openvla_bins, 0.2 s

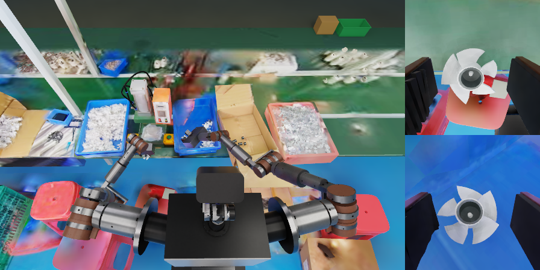R -106 16 1453, -61 2 79, 57 -68 46, 52. L -356 119 1403, 1 36 93, 100 -1 0, 50. Camera 1273, 1 -55 -84

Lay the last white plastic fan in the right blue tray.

132 125 118 129 128 128 184 128 132 133 128 128 128 175
